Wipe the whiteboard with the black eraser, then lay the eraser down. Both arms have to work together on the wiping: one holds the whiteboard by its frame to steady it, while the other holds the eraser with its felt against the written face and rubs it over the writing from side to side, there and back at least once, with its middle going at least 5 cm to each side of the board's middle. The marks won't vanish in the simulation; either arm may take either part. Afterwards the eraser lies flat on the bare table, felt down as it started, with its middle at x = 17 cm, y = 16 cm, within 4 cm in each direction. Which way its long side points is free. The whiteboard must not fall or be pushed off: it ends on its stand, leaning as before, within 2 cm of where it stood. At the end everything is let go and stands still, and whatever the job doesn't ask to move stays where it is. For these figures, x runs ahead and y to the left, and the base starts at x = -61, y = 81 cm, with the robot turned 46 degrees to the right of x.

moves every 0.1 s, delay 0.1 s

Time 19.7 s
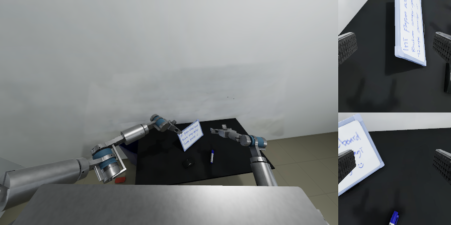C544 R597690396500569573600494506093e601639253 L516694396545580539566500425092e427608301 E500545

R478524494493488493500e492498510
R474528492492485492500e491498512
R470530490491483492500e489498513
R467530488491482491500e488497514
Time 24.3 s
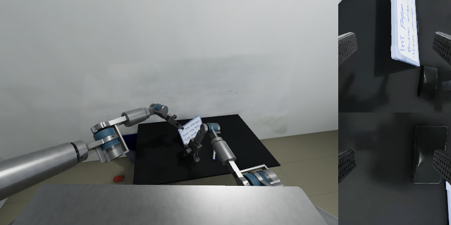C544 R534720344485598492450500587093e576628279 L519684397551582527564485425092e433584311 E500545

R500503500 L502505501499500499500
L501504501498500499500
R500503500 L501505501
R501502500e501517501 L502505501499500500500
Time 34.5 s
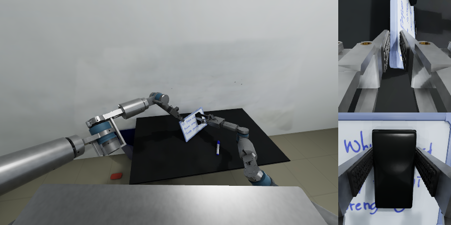C544 R560676421442539571577499564051e585624286 L523667398553581525565480427013e430579314 E500545

R488501490
R488501490
R491502493
R491502493
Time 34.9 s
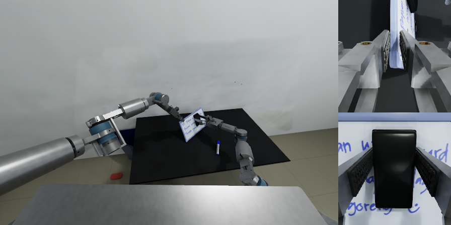C544 R556676417442539571577499564051e580626281 L523667398553581525565480427013e430579314 E500545

R489501491
R488501490
R488501490
R487502490
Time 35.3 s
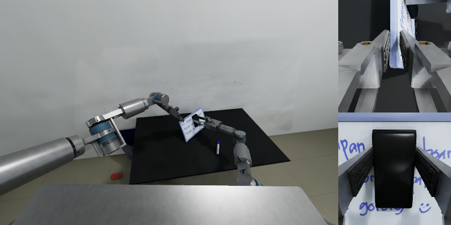C544 R552676414442539571577499564051e576627278 L523667398553581525565480426013e430580314 E500545

R487502490
R488502490
R491502492
R491502492e499506489 L501500500
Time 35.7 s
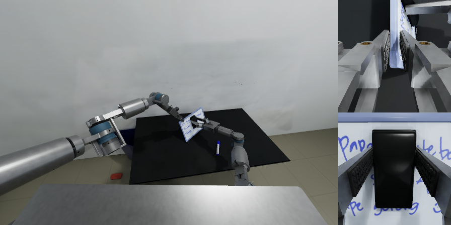C544 R547676410442539571577499564051e572629274 L523667399553581525565480426013e430580314 E500545

R489501491e499507487
R488502490
R488502490
R488502490
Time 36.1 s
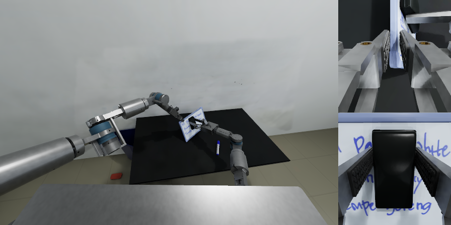C544 R543676407442539571577499564051e570631269 L523667399553581525564481426013e430579314 E500545

R487502490
R488502490e500506486
R491502493e504507488
R493503494
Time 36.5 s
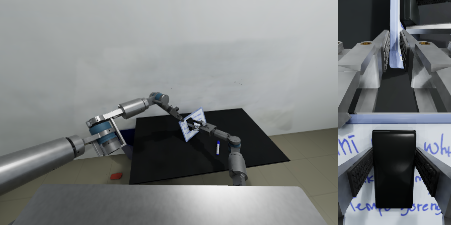C544 R539676403442538572577499563051e568632265 L523667399553581525564481426013e430579314 E500545

R494502495
R501502501
R507502506
R509501508e516503506
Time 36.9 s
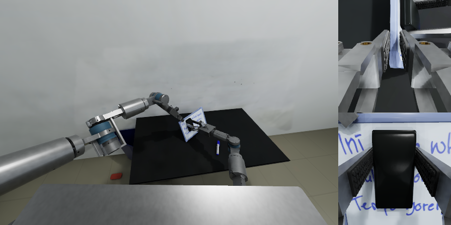C544 R538676402441538571577500564051e569633264 L522667399553581525564481426013e430579314 E500545

R511501509e517503507
R512502509 L501500498
R511501509 L501500498
R511501509
